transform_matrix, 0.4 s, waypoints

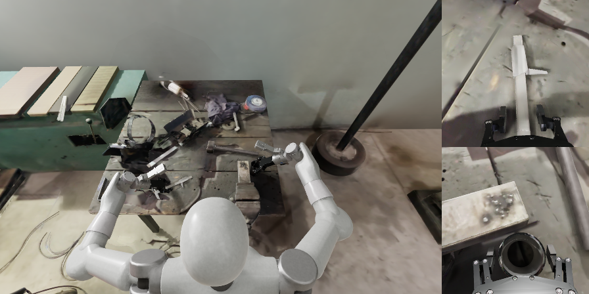R 572 -183 75, 20 64 -75, 96 -29 0, 71. L 474 308 16, 33 -59 -74, -88 -47 -1, 44. Camera -87 -14 1081, 62 2 -79, 2 -100 -2
right matrix: 0.217 0.956 0.197 0.572 0.713 -0.294 0.637 -0.183 0.667 0.002 -0.745 0.075; gripper: 0.071
left matrix: 0.344 -0.881 0.326 0.474 -0.653 -0.474 -0.591 0.308 0.675 -0.010 -0.738 0.016; gripper: 0.044

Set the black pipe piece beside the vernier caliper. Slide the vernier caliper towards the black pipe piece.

right matrix: 0.217 0.956 0.195 0.572 0.711 -0.292 0.640 -0.184 0.669 0.000 -0.743 0.074; gripper: 0.016
left matrix: 0.349 -0.880 0.321 0.472 -0.656 -0.474 -0.587 0.309 0.669 -0.006 -0.743 0.015; gripper: 0.000
